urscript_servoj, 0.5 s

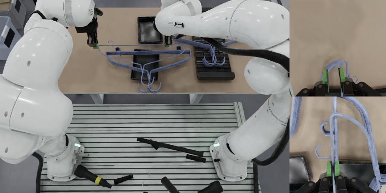R joints 35 7 -2 -115 0 122 123, 486 -102 107, -1 -2 -100, -100 -2 1, 4. L joints 46 -26 -60 -129 -25 113 -92, 445 248 158, -1 1 -100, 100 2 -1, 20. Camera -192 7 945, 42 0 -91, 0 -100 0
servoj([0.6039, 0.1229, -0.0288, -2.0154, -0.0034, 2.1261, 2.1496]) # right
rq_move(242) # right
servoj([0.8033, -0.4586, -1.0506, -2.2552, -0.4334, 1.9699, -1.6031]) # left
rq_move(193) # left

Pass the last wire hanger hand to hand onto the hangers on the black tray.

servoj([0.5901, 0.0719, -0.0398, -2.0878, -0.0099, 2.1559, 2.1261]) # right
rq_move(255) # right
servoj([0.8019, -0.4607, -1.0488, -2.2567, -0.4356, 1.9699, -1.6016]) # left
rq_move(194) # left
